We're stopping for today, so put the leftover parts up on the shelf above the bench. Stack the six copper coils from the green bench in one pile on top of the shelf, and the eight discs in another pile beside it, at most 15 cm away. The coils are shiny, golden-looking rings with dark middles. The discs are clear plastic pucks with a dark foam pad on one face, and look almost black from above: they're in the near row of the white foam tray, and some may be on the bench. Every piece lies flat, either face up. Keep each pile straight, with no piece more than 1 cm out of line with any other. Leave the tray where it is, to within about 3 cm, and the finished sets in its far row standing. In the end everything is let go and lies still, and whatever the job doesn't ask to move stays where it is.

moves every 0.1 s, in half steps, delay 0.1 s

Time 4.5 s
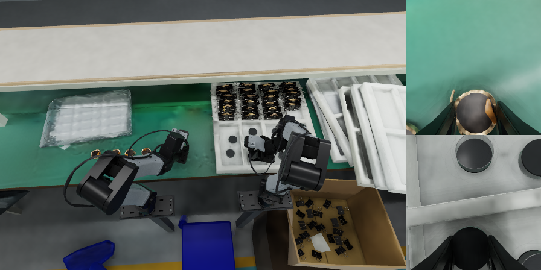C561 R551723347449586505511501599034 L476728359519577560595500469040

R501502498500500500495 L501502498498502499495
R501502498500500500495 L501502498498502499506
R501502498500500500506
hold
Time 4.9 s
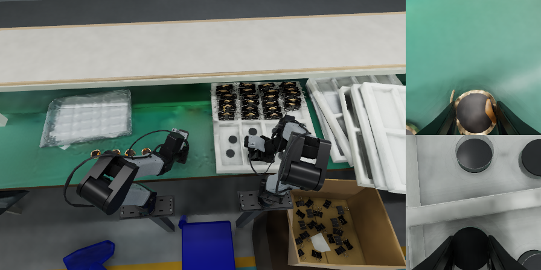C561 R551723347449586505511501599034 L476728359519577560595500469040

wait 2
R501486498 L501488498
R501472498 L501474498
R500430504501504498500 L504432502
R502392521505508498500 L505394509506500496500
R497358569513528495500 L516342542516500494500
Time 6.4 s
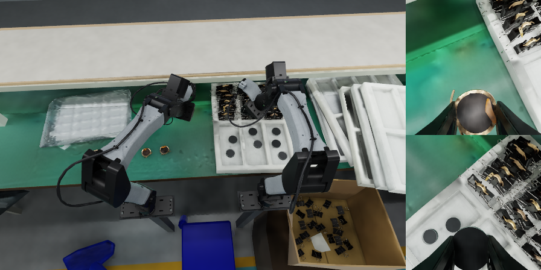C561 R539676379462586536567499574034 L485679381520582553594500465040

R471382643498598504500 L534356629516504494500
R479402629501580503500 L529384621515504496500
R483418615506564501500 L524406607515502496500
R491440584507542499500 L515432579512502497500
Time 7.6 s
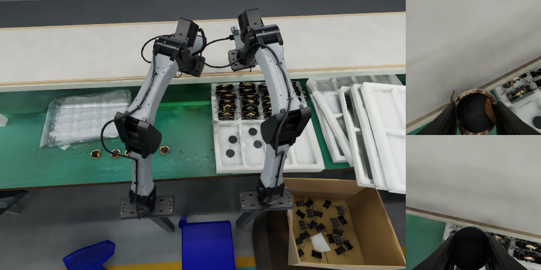C561 R531655411485586549596501528034 L493657409523581554593499462040

R498492504 L494476508508498497500
L498486504505498498500
hold
hold
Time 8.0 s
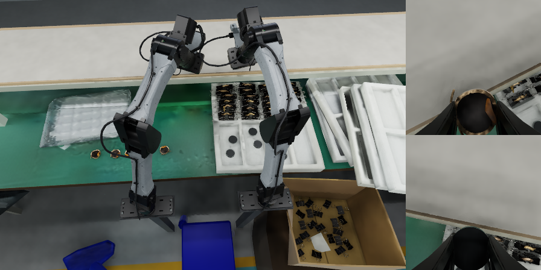C561 R531653411486586550596500527034 L493654410524578557593499463040

hold
hold
R497508507 L502508505
R493516515 L505518513
R489534534 L513538530
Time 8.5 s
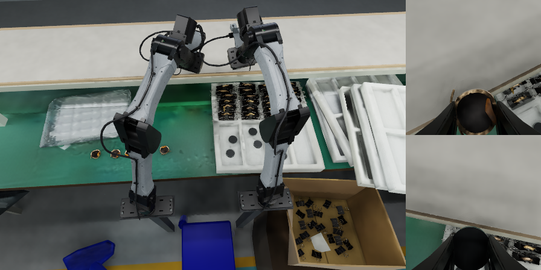C561 R531654412486586550596500527034 L493653411524577559593499463040

R484548550 L518562543
R486556551 L521578547492500503500
R487554543 L520586544489500506500
R491538529 L513570530489500506500
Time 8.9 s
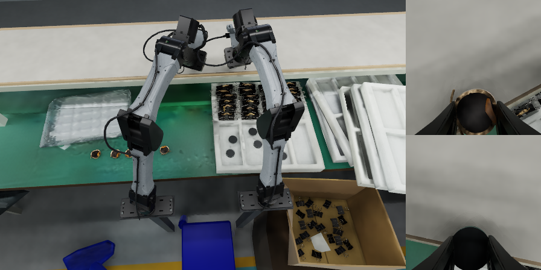C561 R528660419486585550596500527034 L495657417525575561593499463040

R494522519 L511550520492500503500
R497510512 L507530514
R499504508 L505520509
R499504506 L505522504
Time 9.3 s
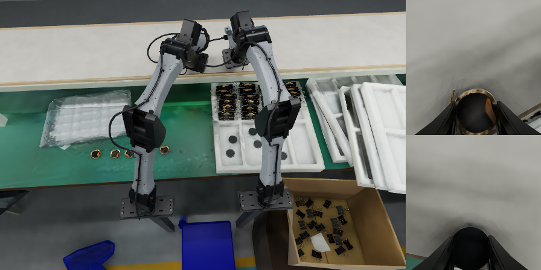C561 R528664421486586549596500527034 L497662420524577559593499463040

R498502505 L503522503
R498502505 L503522503
R498502505 L503522503
R498504504502500501514 L503518503497500503514
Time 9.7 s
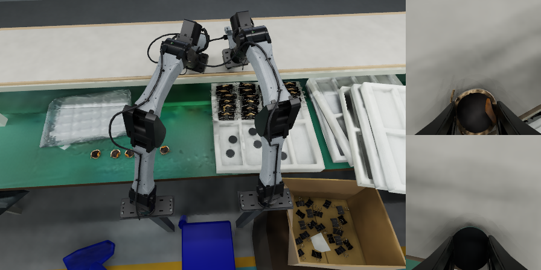C561 R527663422486586549596500527034 L497663420524577559593499463040

R499504502500500500512 L502512501497500501514
R502508496498500499507 L502504501499500502508
R502508495 L501502498
R502508495
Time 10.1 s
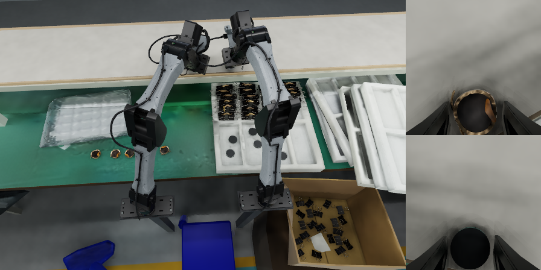C561 R527664423486585550596500527046 L497665421524578558593499463053

hold
R501496498
R501494498
R503488488 L494496489500500500505
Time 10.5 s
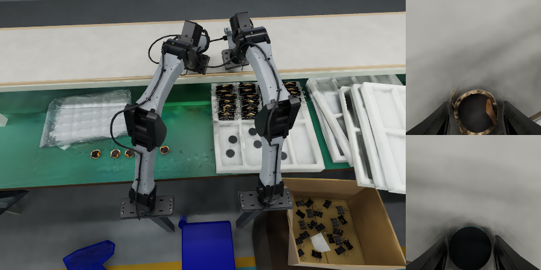C561 R527665422486586549596500527046 L497665421523578558593500463053

R506482476 L490488478500500500505
R516464446502502501500 L477472444
R526448419 L465458412
R552454390505522502500 L443464378
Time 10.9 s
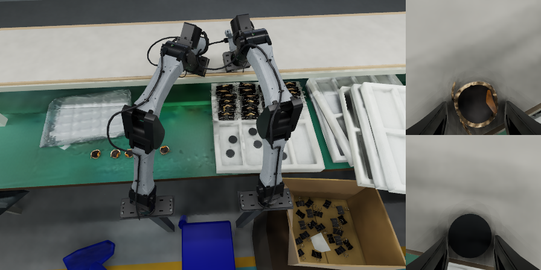C561 R529665418487587548596500527046 L495665417523579557593500463057

R576472372508538501500 L431470361
R596508375508560501500 L421500359506500496500
R605538385506576501500 L418528371509500495500
R608566397502588501500 L419566382
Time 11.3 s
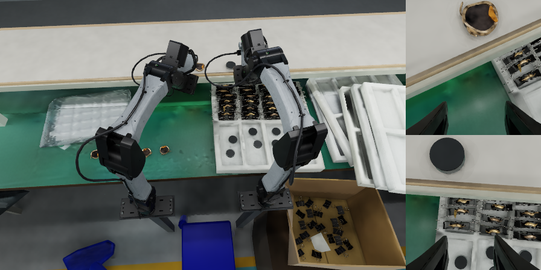C561 R539663397495585552600500510046 L484667395521579557593500464057

R608576406503596499500 L428586388
R605572414504600500500 L432594393502502496500
R604568415507602499500 L436594394
R603566417510602498500 L438594399503504497500
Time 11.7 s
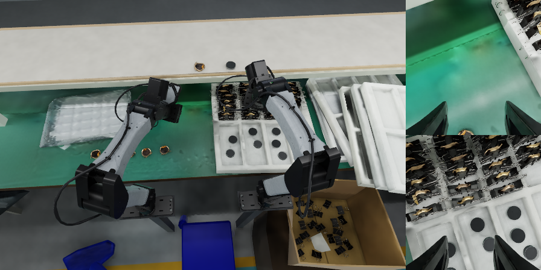C561 R554677379519587546594497466046 L469684376519579558594501467057

R604566415512602497500 L441598403503506497500
R610570412513604495500 L452608417503508497500
R613574406511602494500 L464614429504510495500
R604584411511594494500 L486606454502510495500
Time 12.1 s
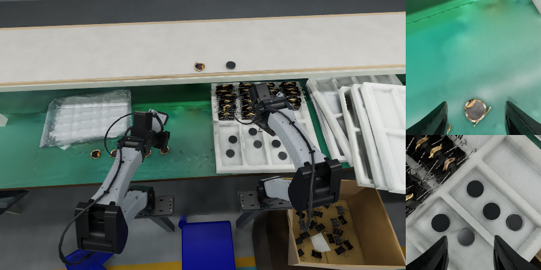C561 R568692363540586531567495426046 L457704360518579559595501470057

R594590418511584494500 L499594473502510496500
R572586438509564495500 L508562488502510496500
R552580453507548494500 L507546490499508497500
R532558473504528495500 L507520494500506496500
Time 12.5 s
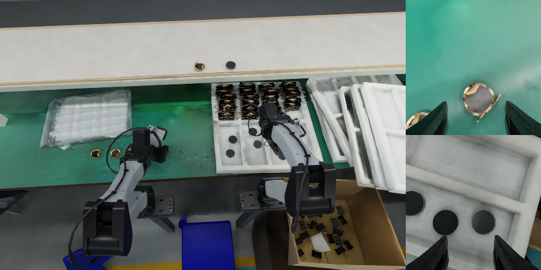C561 R581708351551585516532498405046 L455719356519578559595501468057

R522542479498516495500 L508506497500504496500
R517520488498510495500 L507496499502504495500
R515508491498506495500 L506494501502504495500
R514500493498506495500 L506494501502504495500
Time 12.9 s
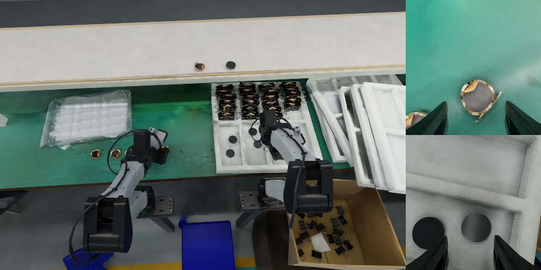C561 R583715349552584513525500403046 L455722355520579558594500467057

R513500495497506497500 L506494501
R513498495497506497500 L506494501
R513498495497506497500 L504494502
R510498498 L502496501
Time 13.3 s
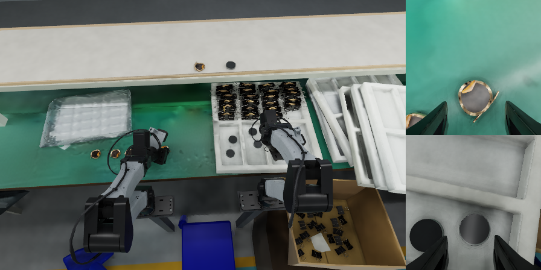C561 R584715348553584512524499403046 L456721355522578558594499466057

R507498499
R504498500
hold
hold
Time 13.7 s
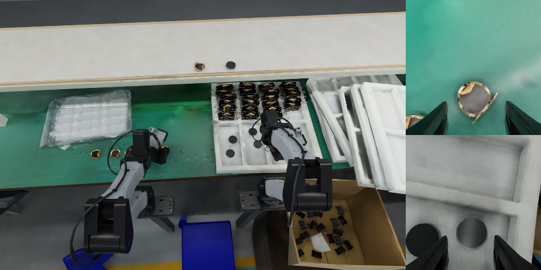C561 R585715348554584511523498403046 L456721355523578558594499465057

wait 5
R498498504
R498498504
R504500502 L501508507
R506502501 L501518512
R509506500 L502532510
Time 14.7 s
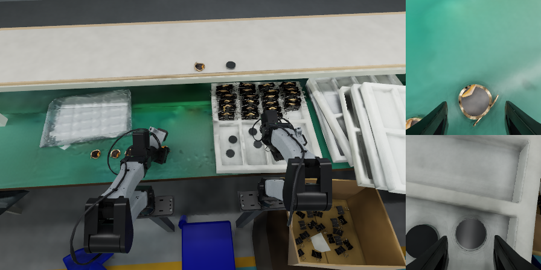C561 R585715348554584510522498402046 L456721356523576560594499465057

R506508501 L505544504495500502500
R503508497 L504540500495500502500
R501510494 L502538495493498501500
R499510493 L502528495493498501500
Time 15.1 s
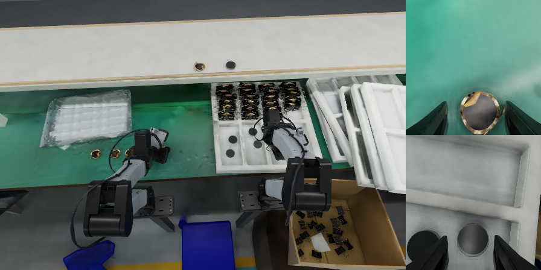C561 R586715349554583511521499402046 L456726358523576561594500465057

R499510493 L502522495495498502500
R499518493 L504514495496500500495
R497526492 L504510495496500500495
R496536489 L504506495496500500492
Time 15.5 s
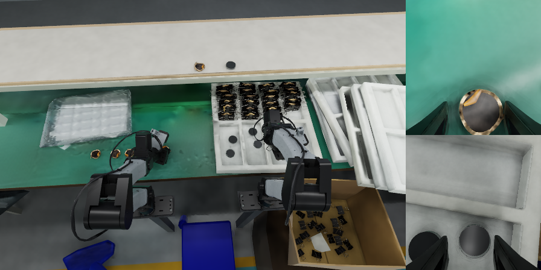C561 R587715349554583512522500402046 L456728358522577560594500466054

R497542488496496500500 L503506497496500500492
R497538488493496501500 L503506497497500501492
R498534486493496501500 L503506497497500501492
R496526489494498499500 L503504497497500501492
